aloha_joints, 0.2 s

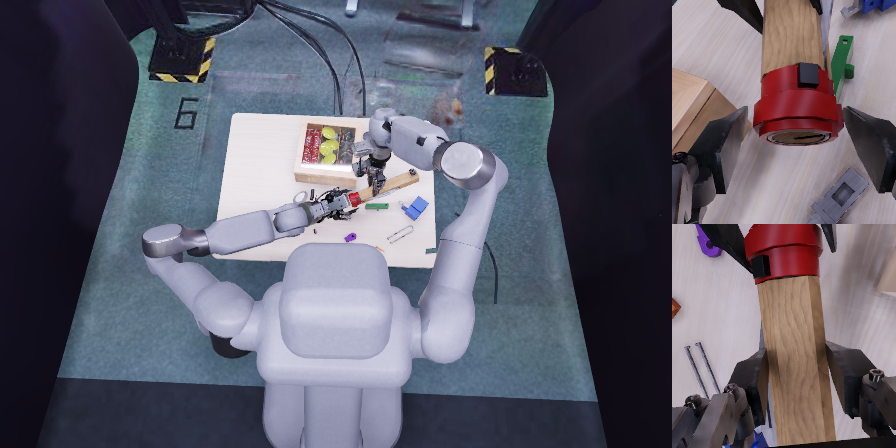R joints 43 75 -111 69 52 -10 -65, 490 -108 110, -26 3 -97, 91 35 -23, 40. L joints 11 -46 59 -107 -38 20 -6, 461 -45 86, 48 -65 -58, -87 -40 -28, 64. Camera -40 0 1374, 30 1 -95, 4 -100 0
[0.186, -0.802, 1.029, -1.864, -0.662, 0.354, -0.102, 0.72, 0.759, 1.301, -1.931, 1.197, 0.901, -0.169, -1.132, 0.45]

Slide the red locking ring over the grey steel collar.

[0.184, -0.735, 1.026, -1.933, -0.664, 0.359, -0.099, 0.73, 0.785, 1.276, -1.930, 1.251, 0.909, -0.209, -1.098, 0.00]
